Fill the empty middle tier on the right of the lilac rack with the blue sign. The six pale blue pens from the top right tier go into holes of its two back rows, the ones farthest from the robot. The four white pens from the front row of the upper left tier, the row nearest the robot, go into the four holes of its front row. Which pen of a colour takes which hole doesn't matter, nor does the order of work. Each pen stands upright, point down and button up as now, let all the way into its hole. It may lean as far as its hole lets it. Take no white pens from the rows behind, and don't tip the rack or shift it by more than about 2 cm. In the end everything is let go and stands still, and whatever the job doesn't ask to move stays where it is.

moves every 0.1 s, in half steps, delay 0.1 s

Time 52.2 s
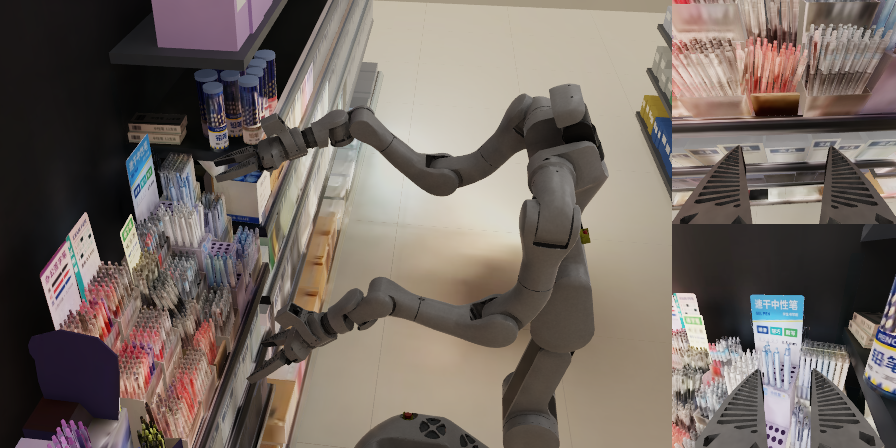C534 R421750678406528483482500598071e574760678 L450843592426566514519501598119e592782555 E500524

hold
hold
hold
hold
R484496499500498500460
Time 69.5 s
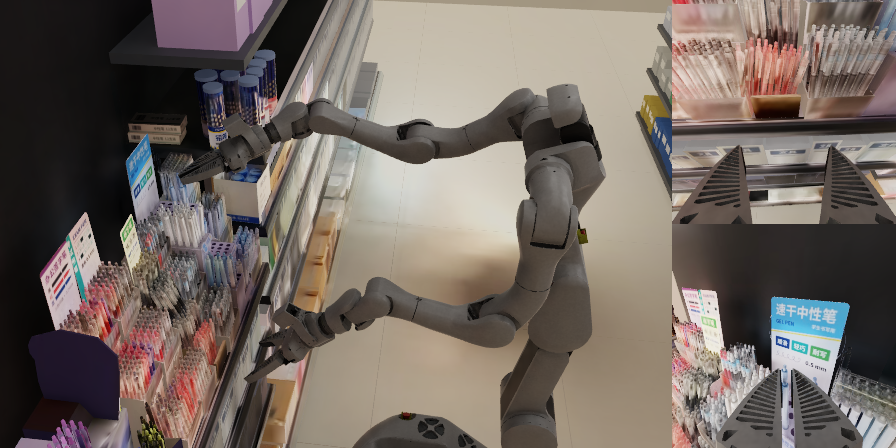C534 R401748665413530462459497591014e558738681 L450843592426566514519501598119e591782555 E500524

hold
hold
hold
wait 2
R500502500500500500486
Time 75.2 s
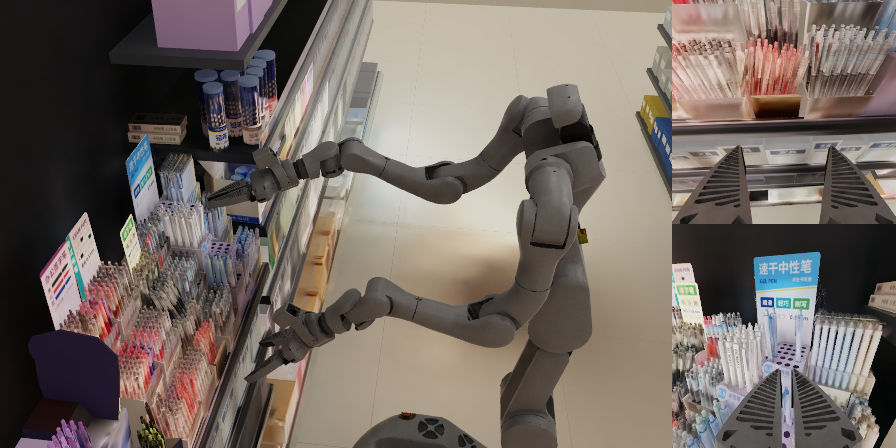C534 R416767671406528481480499598019e576763674 L450843592426566514519501598119e591782555 E500524

R479420451498498500511
R478432467500500500507
R477444482
R485470495
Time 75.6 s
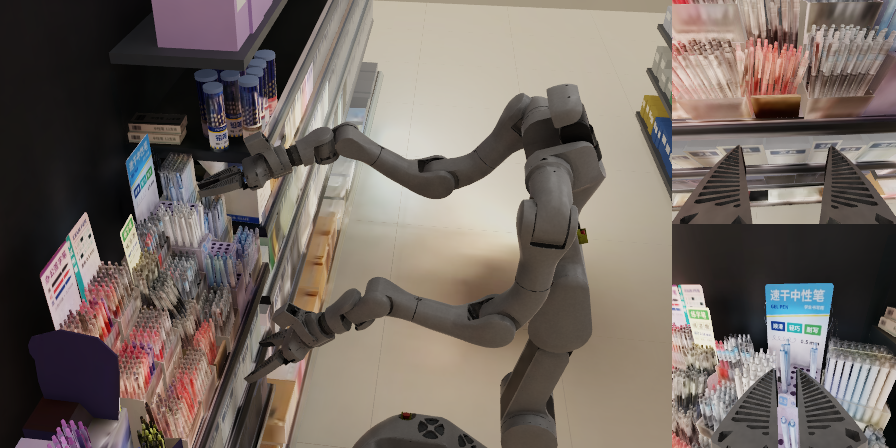C534 R411753664406527480479499598028e570757671 L450843592426566514519501598119e591782555 E500524

R495488497
hold
hold
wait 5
R487480494502500500490
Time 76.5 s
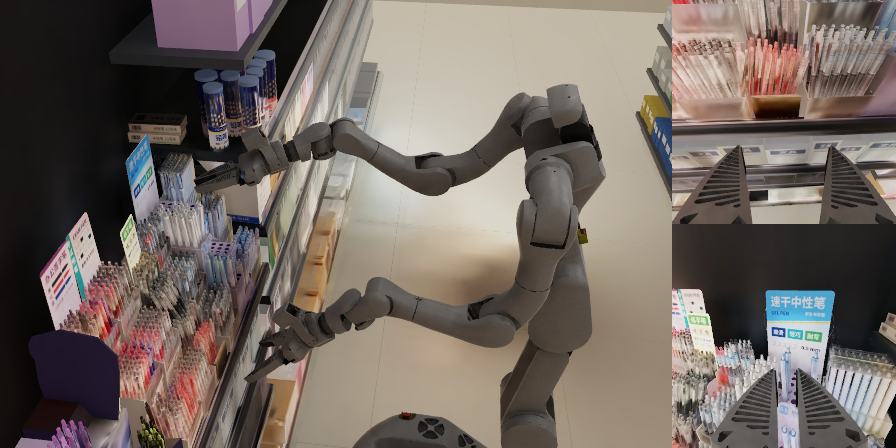C534 R411753664406528480479499598028e568754671 L450843592426566514519501598119e591782555 E500524

R475462486504500499490
R463468484504500499490
R455486488504500499500
R460492491
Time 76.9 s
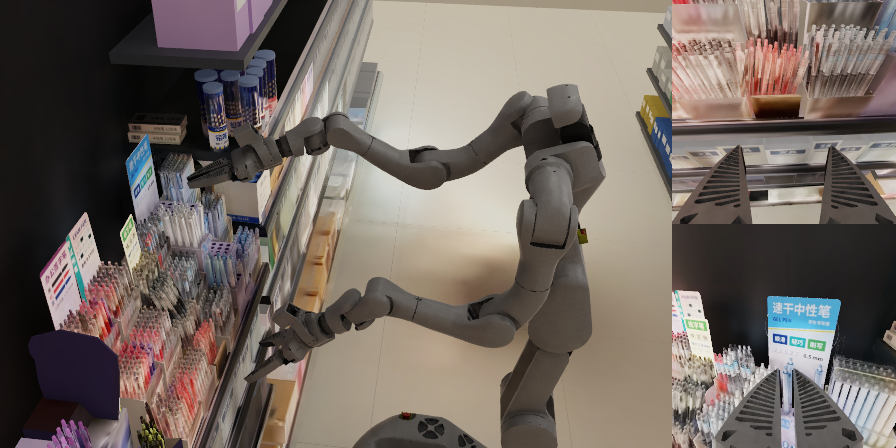C534 R405749661406530481479497598015e564749670 L450843592426566514519501598119e591782555 E500524

R468492493502500502500
R481496495
R489496498
R496498499500500502486
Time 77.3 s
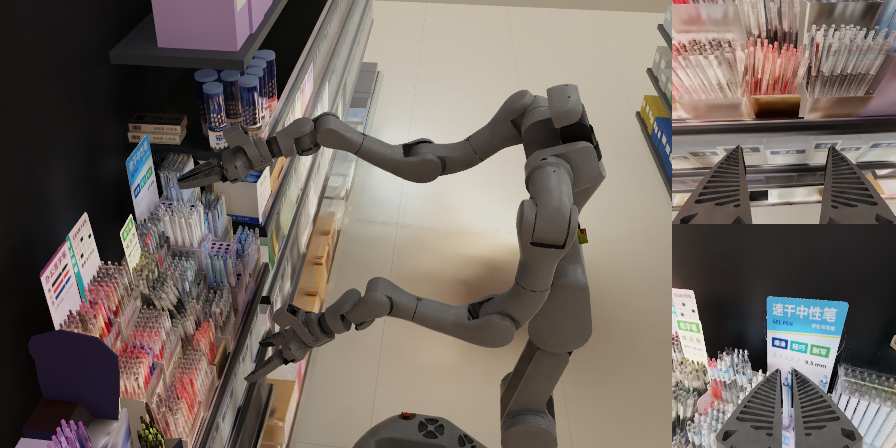C534 R401749660406530481479496598015e561744669 L450843592426566514519501598119e591782555 E500524

R498498498500500502486
hold
hold
hold
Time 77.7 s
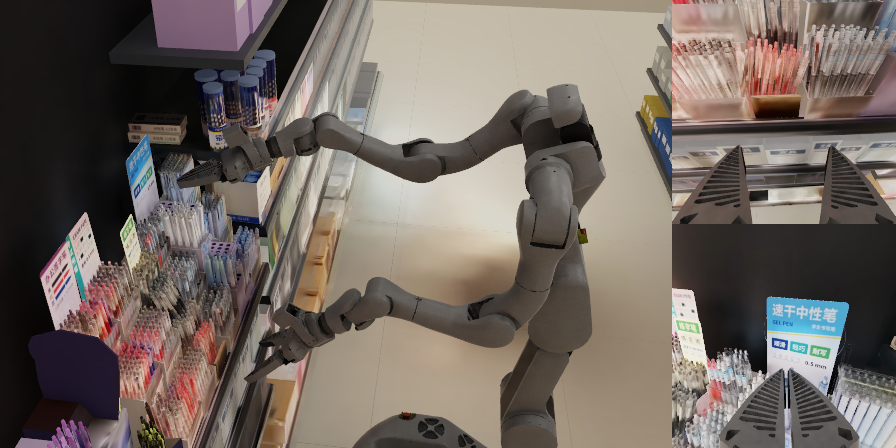C534 R400749660406529481479495598004e561744669 L450843592426566514519501598119e591782555 E500524

R498484500
R498468500
R500448502498500500496
R503436506494498501496
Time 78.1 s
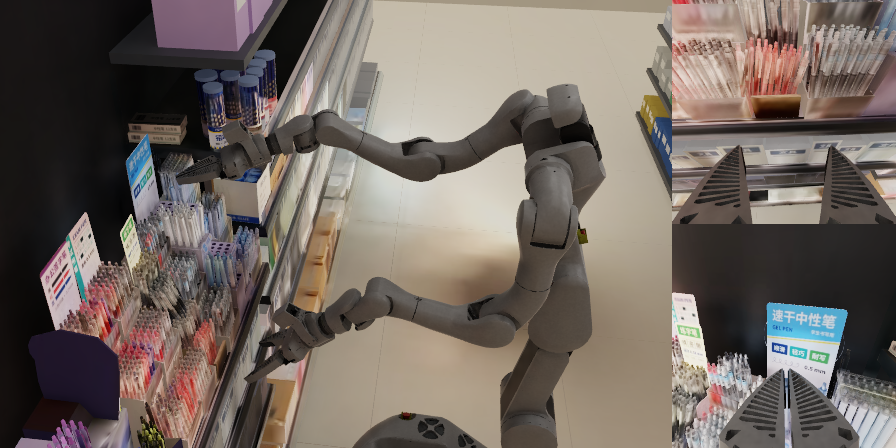C534 R400744660406529482479495598004e560743669 L450843592426566514519501598119e591782555 E500524

R520442511492498501496
R537454514492500501496
R559484512
R573506510498500500496
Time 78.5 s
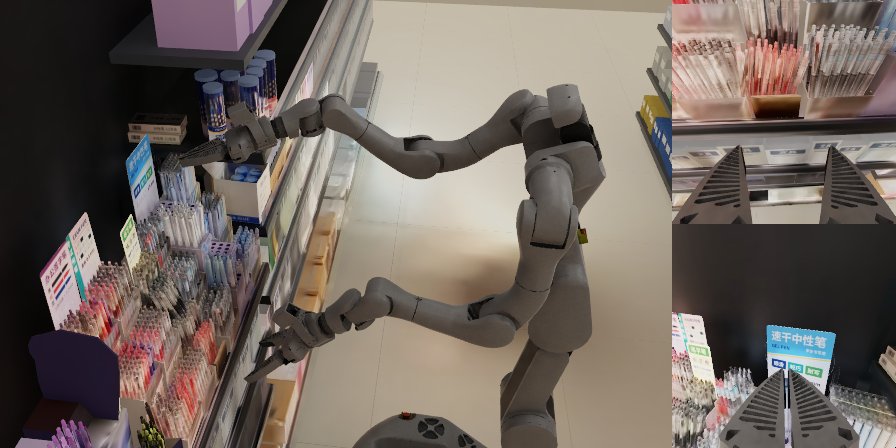C534 R407732662405526480479498598004e562745670 L450843592426566514519501598119e591782555 E500524

R577528511498500502496
R577542511
R548576510498500502496
R519602507
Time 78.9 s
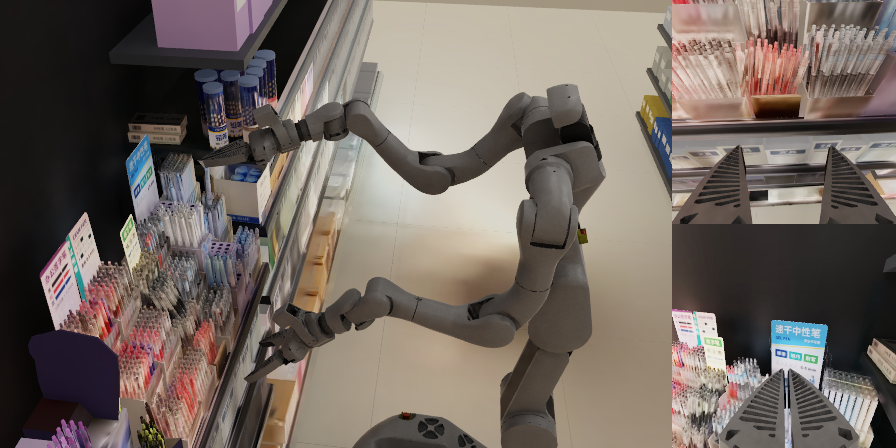C534 R420738663405523480479497598004e571758671 L450843592426566514519501598119e591782555 E500524

R507614503499498504496
R502614502
R492608499500500502496
R480596499
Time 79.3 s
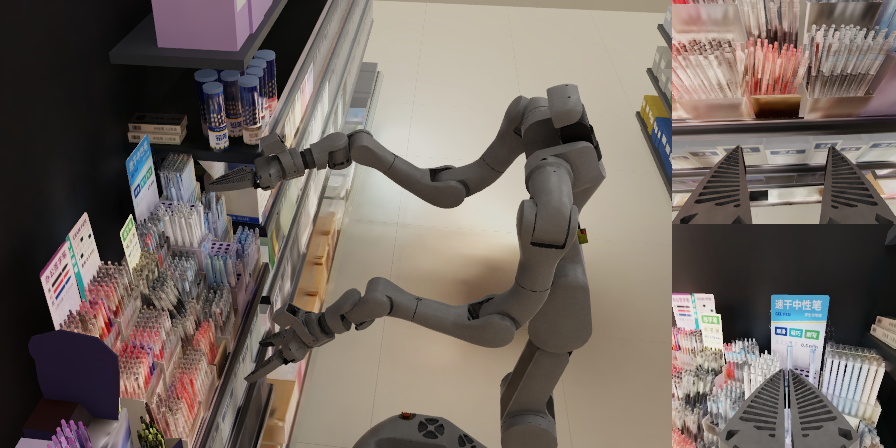C534 R419761664404520480479497598004e580767671 L450843592426566514519501598119e591782555 E500524

R480568501
R484544501
R490520500
R496504501
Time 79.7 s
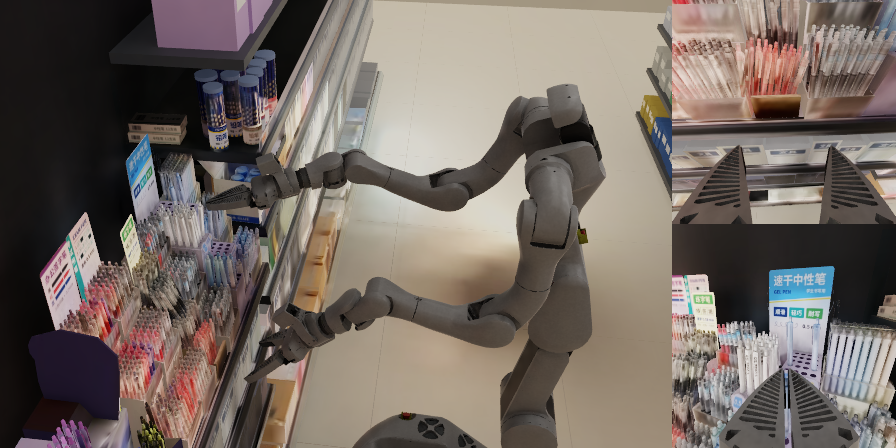C534 R416769664404520480479497598004e581768671 L450843592426566514519501598119e591782555 E500524

hold
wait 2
R498506500
R498514500
R498524500
